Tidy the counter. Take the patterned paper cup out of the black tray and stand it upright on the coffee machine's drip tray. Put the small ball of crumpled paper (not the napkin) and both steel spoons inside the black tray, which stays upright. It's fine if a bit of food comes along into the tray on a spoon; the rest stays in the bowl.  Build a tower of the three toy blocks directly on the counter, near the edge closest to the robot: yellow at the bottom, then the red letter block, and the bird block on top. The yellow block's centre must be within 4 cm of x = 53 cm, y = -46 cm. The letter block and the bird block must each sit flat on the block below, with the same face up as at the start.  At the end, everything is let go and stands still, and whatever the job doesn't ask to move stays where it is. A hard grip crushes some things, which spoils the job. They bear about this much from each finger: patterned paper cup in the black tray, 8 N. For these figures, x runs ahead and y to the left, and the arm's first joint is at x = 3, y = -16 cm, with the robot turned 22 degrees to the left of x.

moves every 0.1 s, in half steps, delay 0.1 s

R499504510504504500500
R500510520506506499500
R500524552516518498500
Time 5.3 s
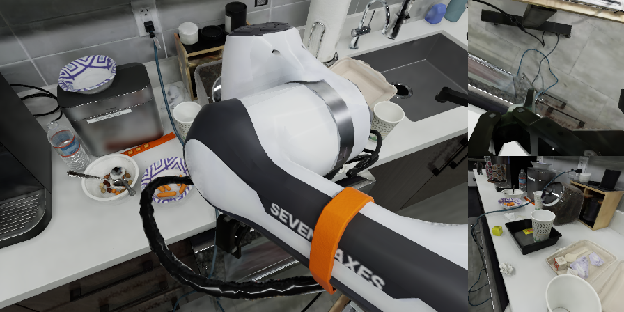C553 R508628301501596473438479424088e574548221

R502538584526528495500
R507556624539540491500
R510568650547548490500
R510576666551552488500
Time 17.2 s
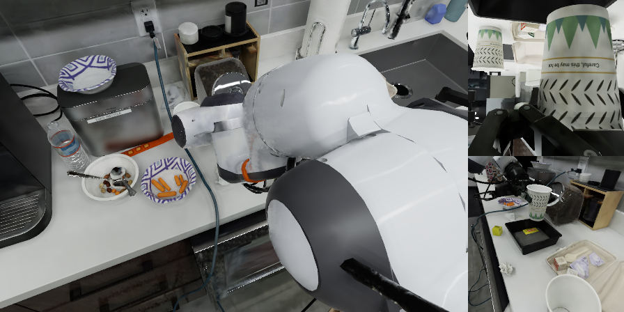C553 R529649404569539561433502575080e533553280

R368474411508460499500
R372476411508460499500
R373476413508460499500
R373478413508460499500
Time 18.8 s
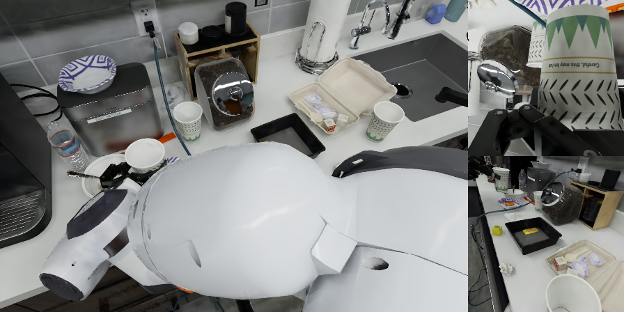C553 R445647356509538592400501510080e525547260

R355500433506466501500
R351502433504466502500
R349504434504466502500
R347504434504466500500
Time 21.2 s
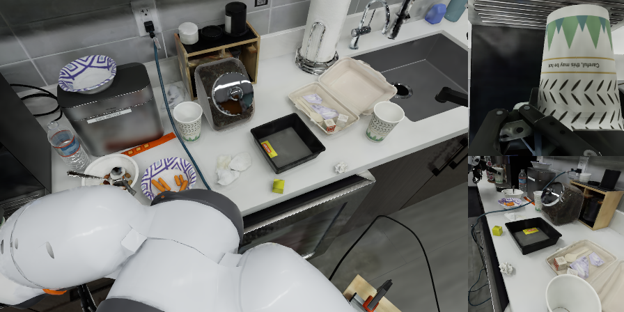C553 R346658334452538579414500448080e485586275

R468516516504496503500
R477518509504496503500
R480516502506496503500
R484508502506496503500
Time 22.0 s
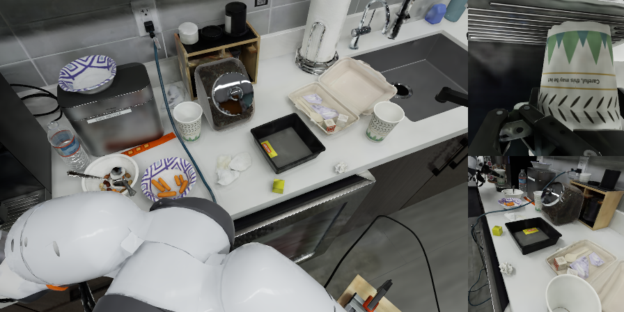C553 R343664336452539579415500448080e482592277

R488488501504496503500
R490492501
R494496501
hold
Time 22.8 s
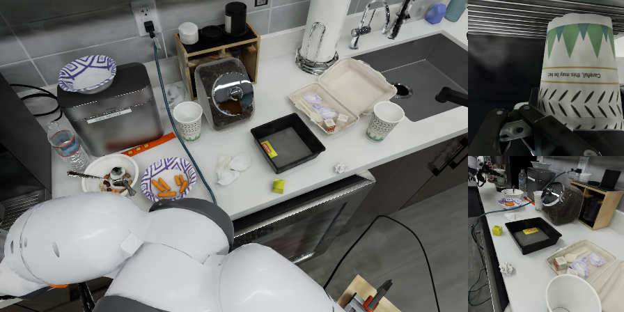C553 R342662336450536579416500446080e482592276

hold
R500498500500500500508
R500498500500500500508
R500500500500500500506
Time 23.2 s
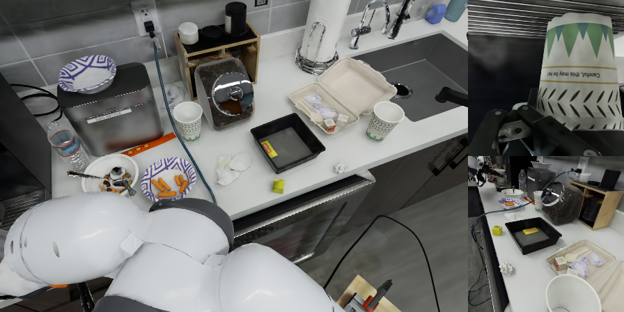C553 R342662336450536579416500446088e482592276

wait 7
R509500489
R517500476
R534498450
R552494429
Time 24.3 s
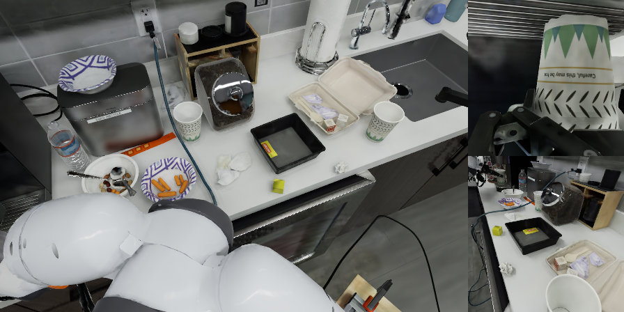C553 R342663334449536578416499446088e482592276

R575484416500502496500
R594474414499504494500
R616468444490504487500
R636468472479504480500
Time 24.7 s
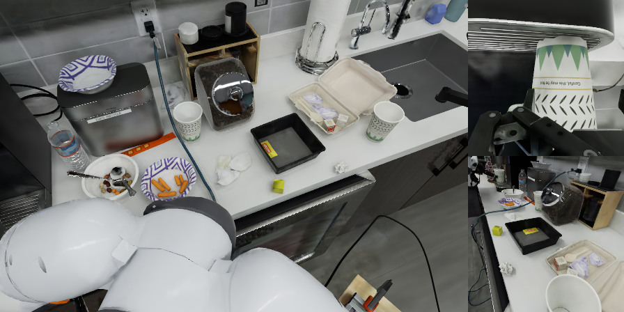C553 R347663322448539576417498444088e486583274

R662468507466504470500
R677470527455500463500
R686470540451498458460
R688474542448496456460
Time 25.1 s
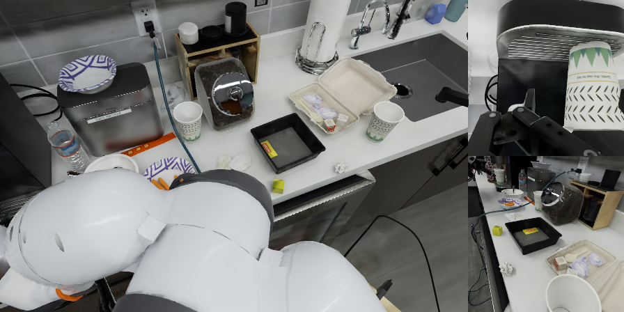C553 R365660326455560567416498446085e498570275

R680482543449494458460
R672492542449492458464
R661500549451492460473
R654506554451490462482
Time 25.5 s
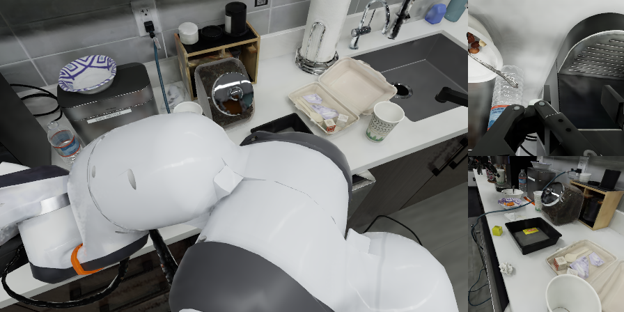C553 R387657339468582548416499446049e512561280

R645512563451490462491
R641518568451490462500
R625516564453490463500
R606514562454490467500
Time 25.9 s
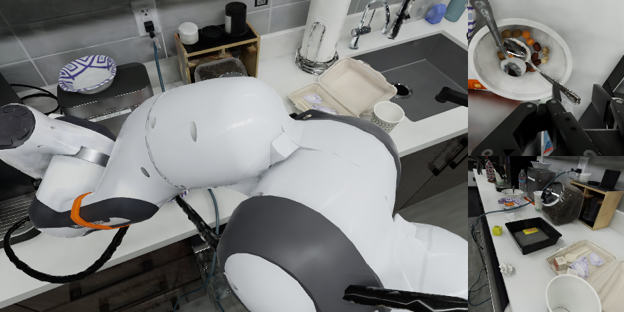C553 R407657353481593531416501445039e520560284

R578516547456490473500
R561518535457490479500
R538516518464490484500
R525514507468490488500
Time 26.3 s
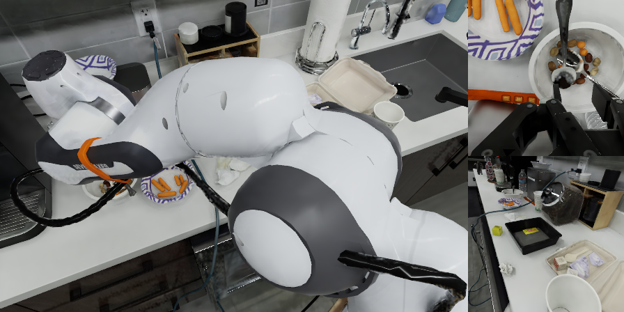C553 R422659366495599514417504445039e522564291

R513510492475490491500
R506506483479492494500
R501502474481492496500
R498500468484494498500
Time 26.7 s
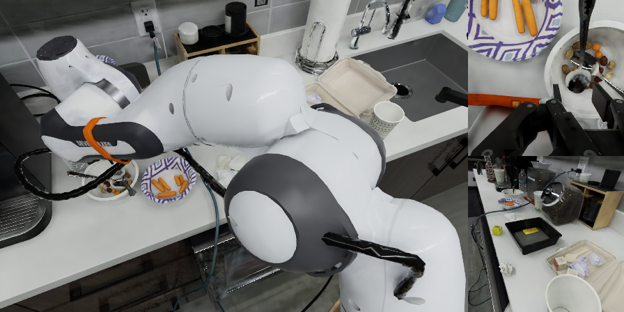C553 R424660370497600509418503444039e522568295

R498500466486494498500
R498500464486494498500
R498500464488492497500
R496498470490494499500
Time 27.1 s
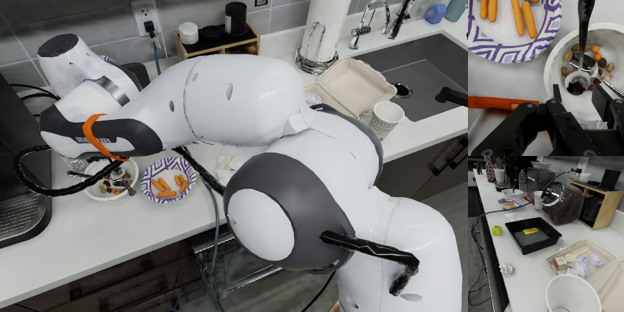C553 R424660368498600506418501443039e521568295

R498498482494496499500
R501500492
hold
hold
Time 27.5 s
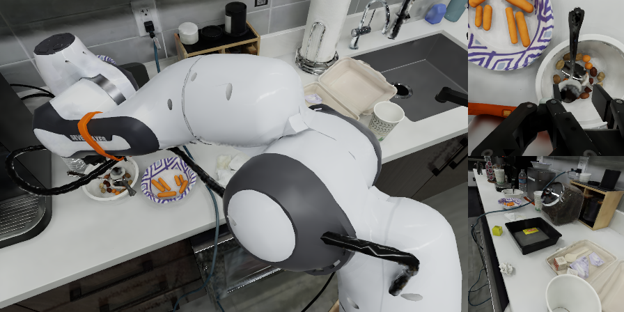C553 R424660365498600503419500441039e521568295

hold
hold
hold
hold
R500516498500498500483
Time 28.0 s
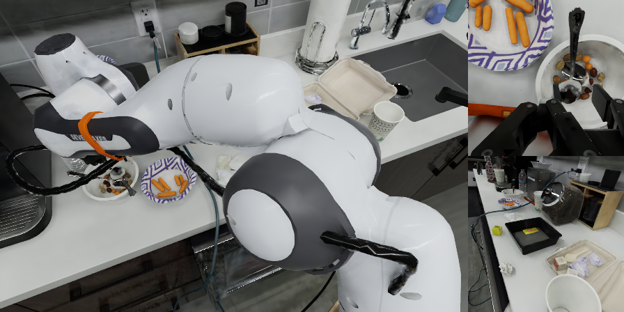C553 R424660365498600502419500441039e521569295

R497532494500494500483
R495556491500488500486
R492574487502486500495
R491576489504486502500
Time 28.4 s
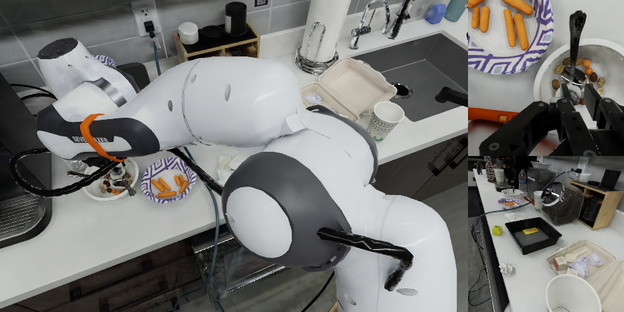C553 R424664364499600500421499439023e521570297

R493572495506488501500
R497562504508492501500
R499554510510494501500
R501546512510496499500
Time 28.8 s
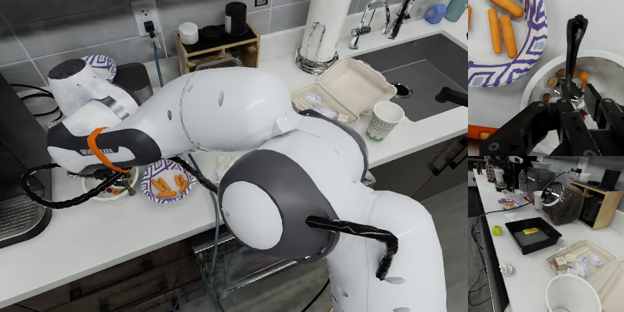C553 R422674362498600498424497435023e520573299

R501542512510496499500
R501530510510498499500
R501520510512498501500
R501510510512498501500
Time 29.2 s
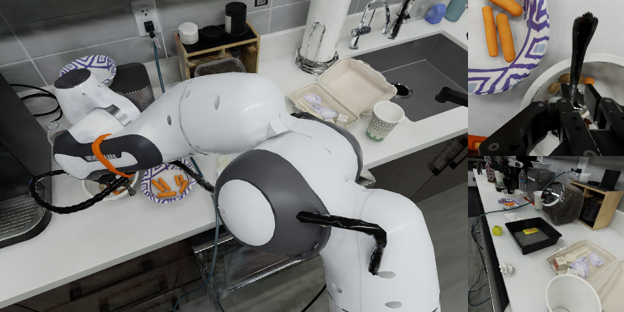C553 R422679362498600498424497435023e519575300

R503506510512498499500
R503506510510498499500
R505506509510498499500
R505504507508498499500
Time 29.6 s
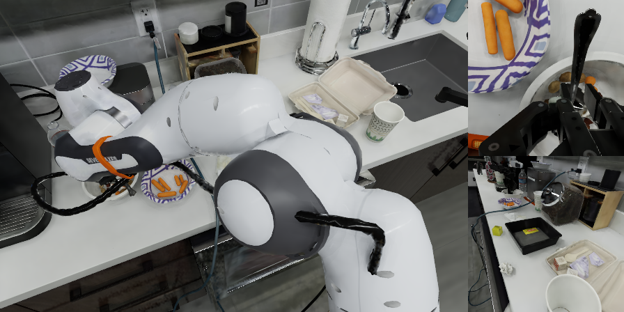C553 R422680363497600500425498434023e519575300

R504502503506500499500
R506498499
R506494499
R506492499
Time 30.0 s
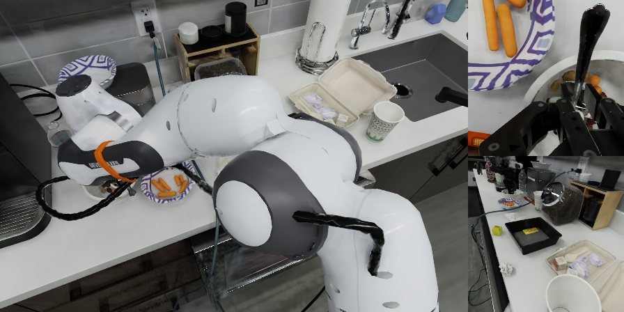C553 R422681364497600502425499433023e519575300

R504492500
R502496498
hold
hold
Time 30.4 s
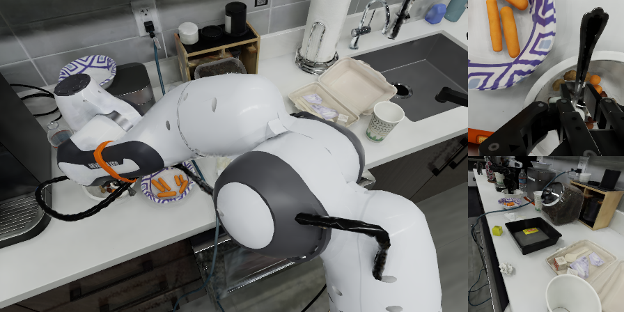C553 R423679364498600503425500434023e519574299

hold
hold
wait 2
R498500500500500500477
R498500500500500500477
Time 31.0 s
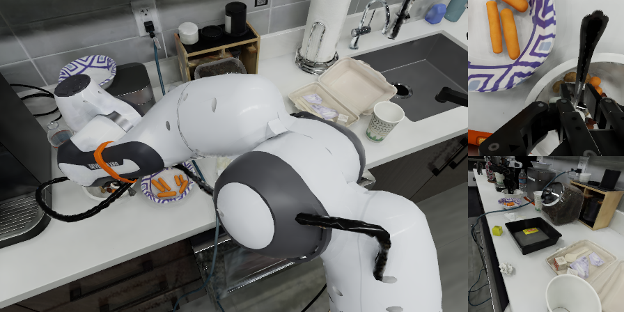C553 R423680363498600503425500434022e519574299

R498500500500500500479
R498500500500500500489
R498500502500500500492
R498500502500500500492
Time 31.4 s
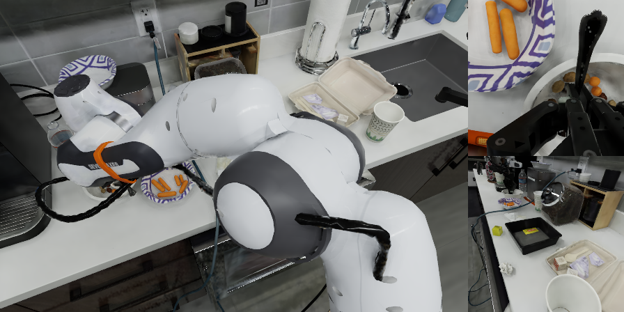C553 R423680363498600503425500434007e519574299

R498500502500500500492
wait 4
R498484502
R498468502
R500444500
R502424498
R507398491
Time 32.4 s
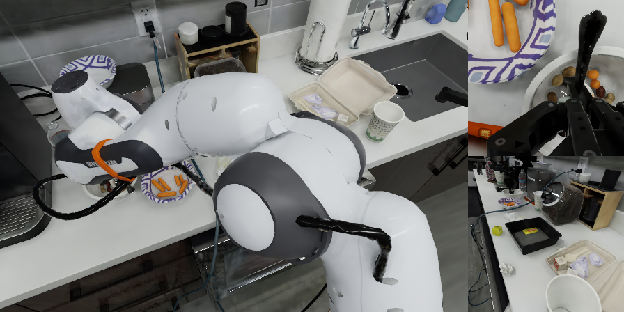C553 R422675365497600505425501434007e519572298

R508380487
R531392488494494503492
R554412494497488504492
R599448502499482508492
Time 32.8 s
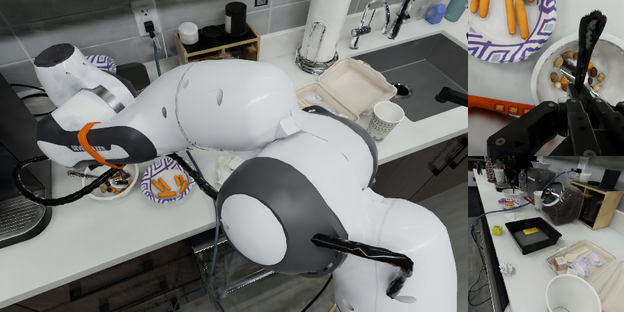C553 R423661366496600507424502435007e521567294

R638478508501476512492
R665494512504472518492
R679502513508470519492
R685502510510470519492
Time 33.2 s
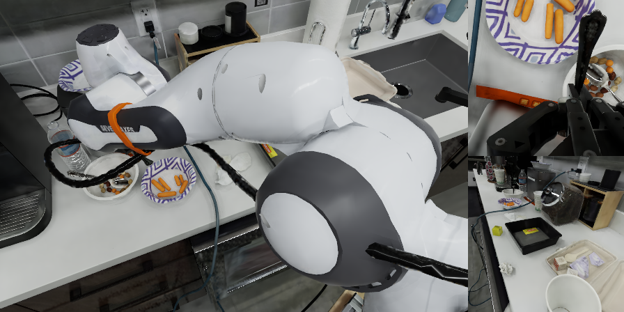C553 R442656374487599508432497426007e532558288

R682500506514470516492
R678500505514472516492
R674502507514472514492
R669504512514474514492
